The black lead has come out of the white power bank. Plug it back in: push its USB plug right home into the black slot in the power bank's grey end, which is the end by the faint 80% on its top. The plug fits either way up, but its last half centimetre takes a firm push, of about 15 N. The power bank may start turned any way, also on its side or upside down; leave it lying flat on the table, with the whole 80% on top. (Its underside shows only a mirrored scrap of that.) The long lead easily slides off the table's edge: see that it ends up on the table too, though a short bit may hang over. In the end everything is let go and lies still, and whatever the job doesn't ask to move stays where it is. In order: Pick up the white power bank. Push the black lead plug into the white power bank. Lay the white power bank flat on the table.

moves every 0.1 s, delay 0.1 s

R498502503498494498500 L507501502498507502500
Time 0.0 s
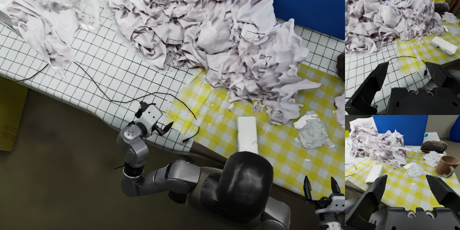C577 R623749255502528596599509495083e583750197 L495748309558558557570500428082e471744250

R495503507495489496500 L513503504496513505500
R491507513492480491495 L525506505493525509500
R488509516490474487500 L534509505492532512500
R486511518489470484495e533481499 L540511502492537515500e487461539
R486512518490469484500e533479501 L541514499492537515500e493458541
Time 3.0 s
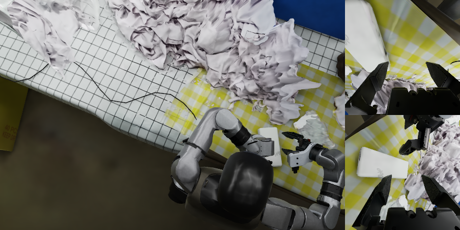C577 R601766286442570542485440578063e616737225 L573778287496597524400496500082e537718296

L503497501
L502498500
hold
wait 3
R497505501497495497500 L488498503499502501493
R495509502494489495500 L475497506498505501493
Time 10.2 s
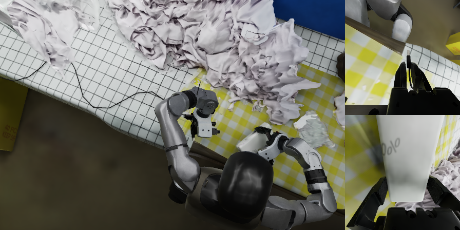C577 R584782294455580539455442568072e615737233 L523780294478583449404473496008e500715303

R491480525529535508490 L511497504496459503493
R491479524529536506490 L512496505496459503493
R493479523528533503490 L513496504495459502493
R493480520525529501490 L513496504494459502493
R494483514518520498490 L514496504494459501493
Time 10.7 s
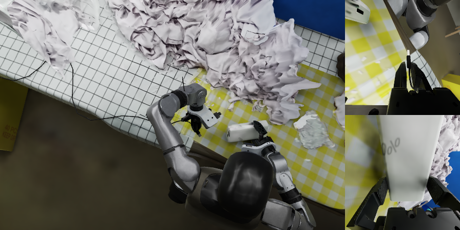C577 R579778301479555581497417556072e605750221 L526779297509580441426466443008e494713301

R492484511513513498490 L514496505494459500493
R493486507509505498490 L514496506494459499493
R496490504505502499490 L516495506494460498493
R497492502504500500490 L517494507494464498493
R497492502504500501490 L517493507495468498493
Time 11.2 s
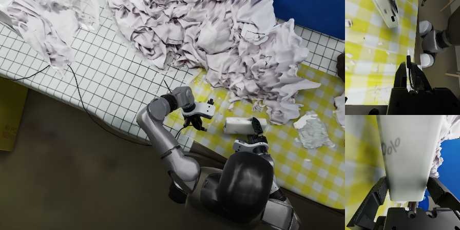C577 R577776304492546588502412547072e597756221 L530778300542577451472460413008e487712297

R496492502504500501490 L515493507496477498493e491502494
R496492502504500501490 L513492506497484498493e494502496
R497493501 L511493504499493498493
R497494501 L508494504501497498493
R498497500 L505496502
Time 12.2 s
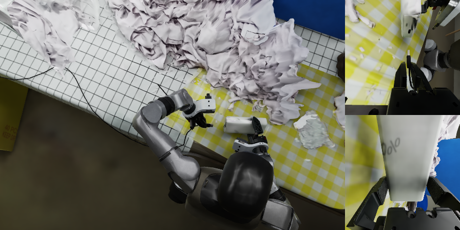C577 R577774305493544590503410544072e597756221 L534776302555575462497456410008e484712295

hold
hold
hold
L503500500
L505500499
L507500500
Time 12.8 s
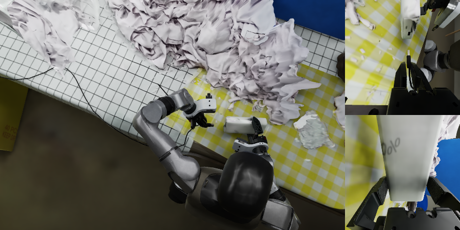C577 R576774305493544590503410544072e597756221 L535776303555574462497457410008e484712296

L507500499500501501493
L507499499
L505499500
L504500500
L504500499
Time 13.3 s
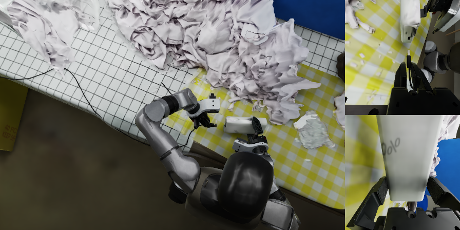C577 R576774305493544590503410544072e597756221 L538776302554575462496457410008e486712297

L505500499
L505499500500501500493
L505499499
L504499500
L504499499
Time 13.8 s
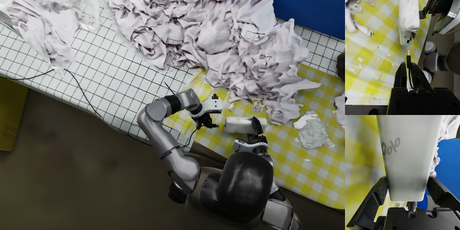C577 R576774305493544590503410544072e597756221 L540776302554575461495456410008e487712298

L505500500
L505500500500501500493
L505499500
L504499501
L502499501
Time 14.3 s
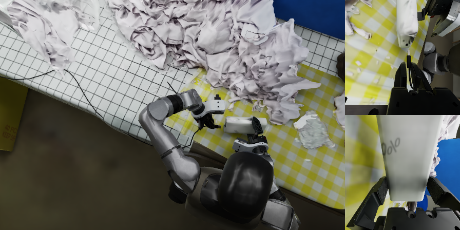C577 R576774305493544590503410544072e597756221 L542775301553574460494456410008e488712298

L501500502
L501500502
hold
hold
hold
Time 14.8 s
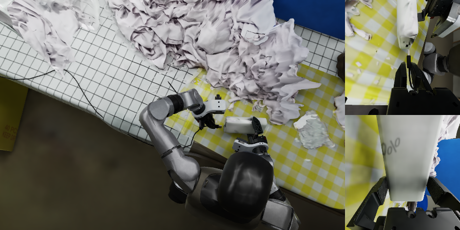C577 R576774305493544590503410544072e597756221 L542775301553574460494456410008e489712298

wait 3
L501499501
L502498502
L503498502
L503499501
L504500500
L504500499
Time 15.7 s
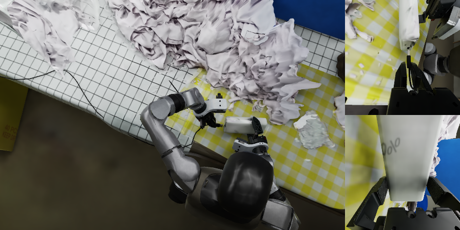C577 R576774305493544590503410544072e597756221 L543775302553575460494456410008e489712299

L504500500
L504500500
L505500500503500500493
L505499500505500500493
L505499500506501500493
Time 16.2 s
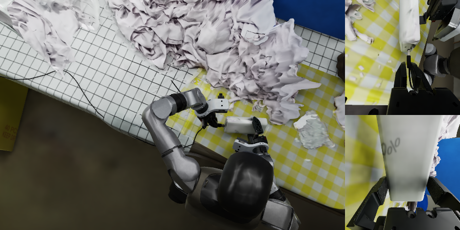C577 R577774305494544590503410544072e597756221 L545775302553575461495457410008e491712300

L505499499498500500493
R498500500 L505499499490500500493
R498499501 L506499499493500499493
R498499501 L506498498500501498494
R498499501 L504499499504500498494
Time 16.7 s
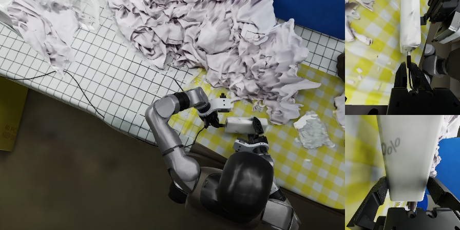C577 R577775304494544590503410544072e597756221 L546776302552575458495454411008e493713300

R498499501 L503499500503500498494
L503498500
L503498500
L503498500
L503498500
L503498500
L503499500
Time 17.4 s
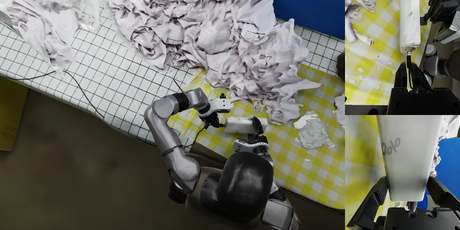C577 R577775305494544590503410544072e597756221 L546776302552576460496456410008e492713300

L503499500
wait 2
R498500500 L502499499
R497500500500499500490 L504499499
R496500500 L505499499
R494500500500498501490 L505498500500500499494
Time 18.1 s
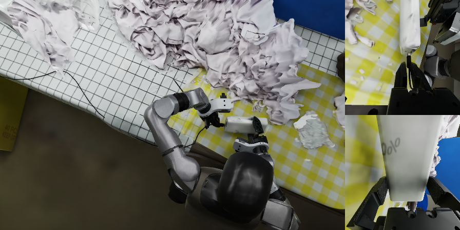C577 R577774305494544590503410544072e597756221 L547775303553576461496457410007e492713300

R495499500 L504498500
R494499500 L505497500
R493498500501497501490 L507497500500501498494
R492498500501497501490 L508496499500501497494
R491498500501496501490 L508496499500501497494
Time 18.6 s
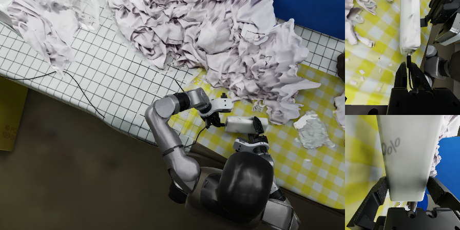C577 R578774305495544590503410544072e597756221 L548775303553576461496457410007e492713300

R490498500501496502490 L507496499500501497494
R490498500500496502490 L506496499
R490498500500496501490 L506496499
R490499500500497501490 L506497499
R492500499 L504498499
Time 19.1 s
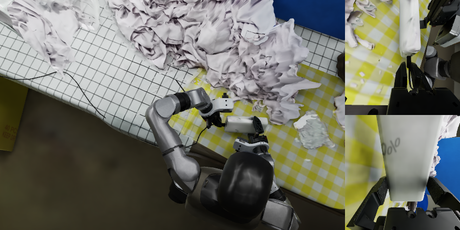C577 R577774305494544590504410544072e597756221 L549775303553575461495457410008e493713301

R492500499500497501490 L504498499
R492500499500497501490 L503498499
R492500499500497501490 L503498499
R492500499500497500490 L503498499
R492499499500497500490 L503498499
R492500499500497500490 L503498499
R492500499500497501490 L503498499
R492500499500497501490 L503498499
R492500499500497501490 L503498499
R497500500500498500490 L501499499500500499514
R501500500500500500490 L498500500500500500505
R502500500 L497501500500500501540
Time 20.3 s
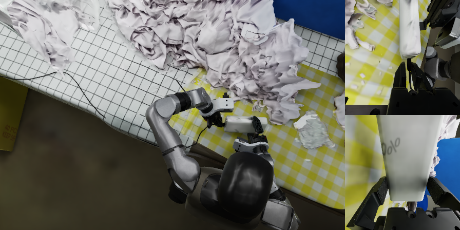C577 R576774305493543590503410544072e597756222 L549775303554574461494457410012e493713301

R503501499 L496502500500500501538
R502501499 L496502501500500501526
R508503499499503499490 L494503500499499503507
R509504499499504499490 L493504500499499503500
R509504499499504499490 L493504500499499503500
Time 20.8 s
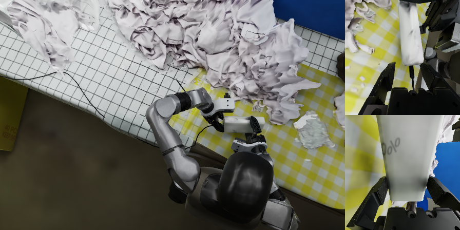C577 R574773305489542590503410543072e596756222 L550774302555574461493458410051e493713301

R508504499499503499490 L494503501
R506503499 L501500501500501505500
R503502500 L508497502500502508500
R502501500 L520496502501506516500
L528495503501508523500
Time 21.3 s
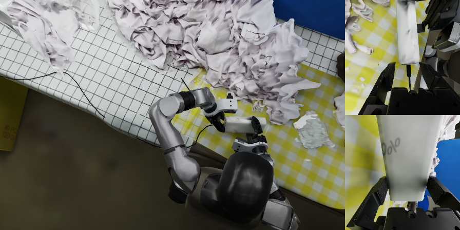C577 R576774305491543590504410544072e596756221 L552773302548577459492457410051e498712302

L529496502501507523500
L522497508501502520500
L514497508500499512500
L510497509502499507500
L504497508502498502500
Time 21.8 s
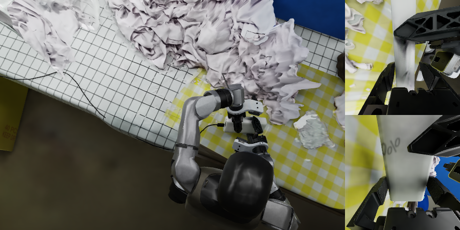C577 R576774305492543590505410544072e596756221 L564772301522586455493455411052e521709303

L501499507
L499499506
L499499505
L499499505
L499500505
L499500504
L499500503
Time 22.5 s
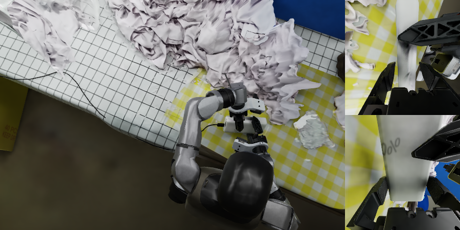C577 R576774305492543590505410544072e596756221 L565771302521587456495456410052e523709302

hold
hold
hold
hold
L500500500500500500460
L500500500500500500460
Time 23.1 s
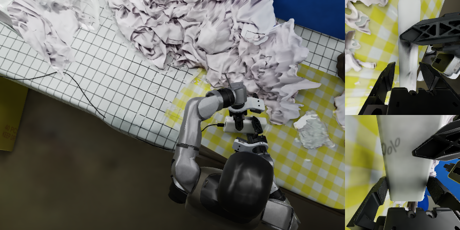C577 R576774305492543590504410543072e596756221 L565771303521588457495457410045e523709302

L500500500500500500462
L501499497498501500470
L501499497498501500470
L501499497499501500470
L500500497
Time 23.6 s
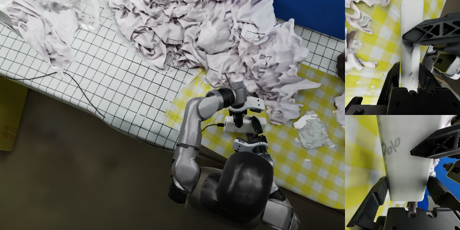C577 R576774305492543590504410543072e596756221 L565772304521588458496457410031e523709302

L500500498
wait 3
R501500500499500500514
R501500500499500500512
R500500500500500500510
R501503499
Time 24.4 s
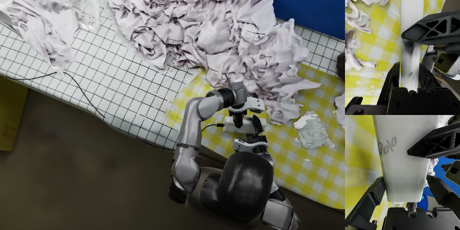C577 R576773305491542590504410543081e596756221 L564772303520588457495457410031e523709302

R501503499
R501503499
R500503499
R506499491
R511495484
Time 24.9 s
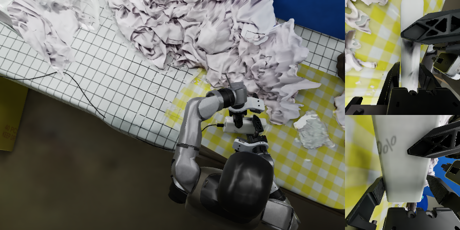C577 R576773305492542590504410542082e597755220 L564772303520588457495457410031e523709302

R524488477498499501500
R533483475499499502500
R543482476494495506500 L499490502
R543482480490492510500 L497482504501501500490
R547480485486490512500 L492475506507512499490
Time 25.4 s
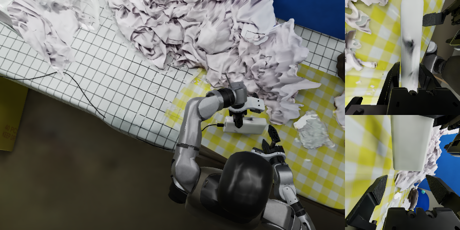C577 R591770294490549586502413550082e607744211 L564770303521588457495457410031e523708302

R547482487484490514500 L488474506513523498490
R546481489487492512500 L485481506517531496490
R541482489491494511500 L487487504517533495490
R531486491496497507500 L489493503517534493490
R523489493499499504500 L490495503517534491490
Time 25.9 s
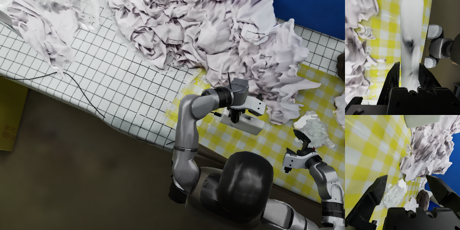C577 R610766288471563572506427568082e616726211 L560761306513594468461475411031e517699301

R513492496 L491496503516534489490e472500501
R508493499 L492497503516534487490e471504501
R506494501 L494497503514534485490
R505495501 L496497502513535483490
R505495501 L496499500511536482490
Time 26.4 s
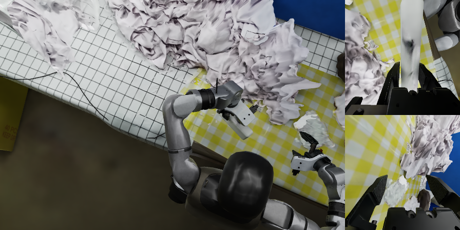C577 R613764286468563570506427568082e617725212 L554760307517597480422501438031e505699301

R505495502 L495500501510535481490
R504497501 L495501500508535480490
R502498501 L495502500506535479490
R501498501 L493503502504534478490
L492504501502534478490e497528504
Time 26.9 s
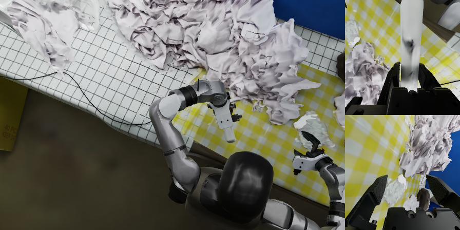C577 R614763286469563571507427568082e617724212 L550762308532592478406529484031e496705301

L487515501501528481490e500532504
L485523502500522483490
L487527504501513489490
L491529503500506493490
L496521502500501496490
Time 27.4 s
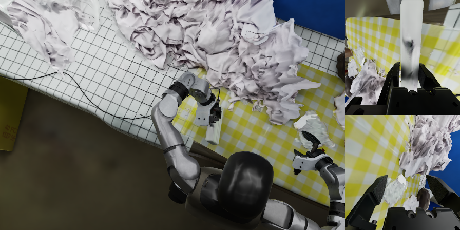C577 R614763286469563571507427568082e617724212 L542774308540585465413547515031e497718302

L501514501500500496490
L504504500500499496490
L504501500499499497490
L503501499
L503501499
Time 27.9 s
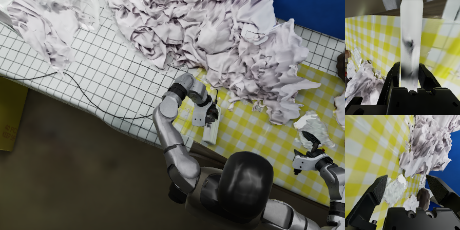C577 R614763286469563571507427568082e617724212 L541778309541584465414549517031e497722302

L503501499
L503501499
L503501499
L502501498
L501500498
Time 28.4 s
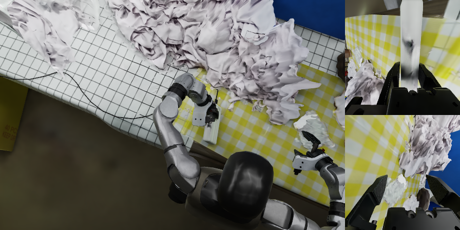C577 R614763286469563571507427568082e617724212 L541779309542584465415550516031e498723302

L501500498
hold
L500501499
L500502499
L500502499500500500520
L500502500500500500520
L499502500501501501517
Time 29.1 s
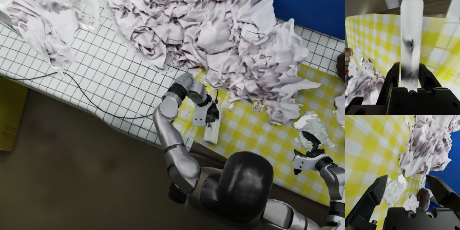C577 R614763286469563571507427568082e617724212 L542779309544583465415551514040e497723302

L498500501
L498499501
L499499502
L499499502
L498501502501500505518
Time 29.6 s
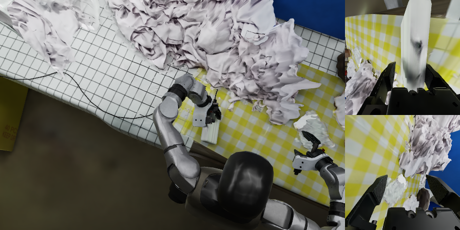C577 R614763286469563571507427568082e617724212 L542780308542583465415550515050e498723302

L496503502502500509518
L494506501502499511524
L494508500501499511515
L492506500500499509508
L491504501500499507500
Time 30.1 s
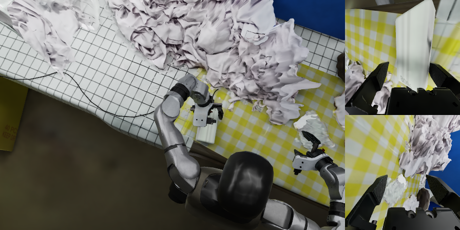C577 R614763286469563571507427568082e617724212 L539782309530590468409537518081e498722302

L491501501500499503500
L490500502
L492490501
L495482500
L498470500
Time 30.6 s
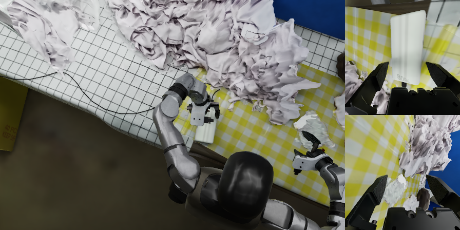C577 R614763286469563571507427568082e617724212 L535780311526591469407533517082e497720302

L499466498
L498472497
L499481496
L499492496
L500497497
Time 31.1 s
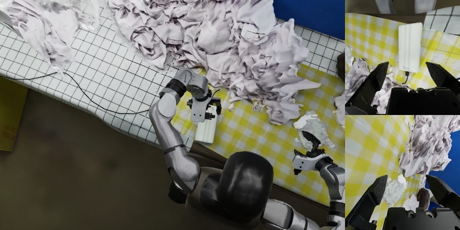C577 R614763286469563571507427568082e617724212 L535769311526591469407533517082e495713302

L499500498
hold
hold
hold
hold
hold
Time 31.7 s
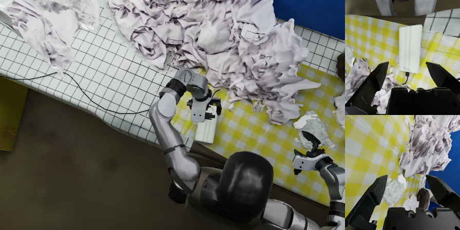C577 R614763286469563571507427568082e617724212 L535768311526591468407533517082e495713302

hold
hold
hold
hold
hold
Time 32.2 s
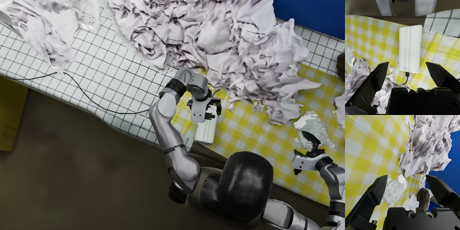C577 R614763286469563571507427568082e617724212 L535768311526591468407533517082e495713302

hold
hold
hold
hold
hold
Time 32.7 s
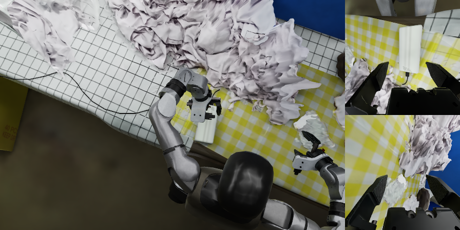C577 R614763286469563571507427568082e617724212 L535768311526591468407533517082e495713302

done
